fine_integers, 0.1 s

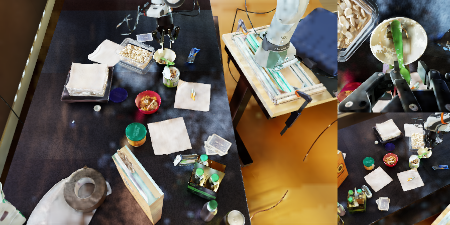R 503 -162 127, 1 33 -95, -100 5 1, 36. Camera 811 755 1016, -18 -51 -84, -95 32 1
50331,-16157,12698,-19865,20987,3455,3566

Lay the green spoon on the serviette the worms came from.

50668,-17078,12582,-20148,20205,3919,3629
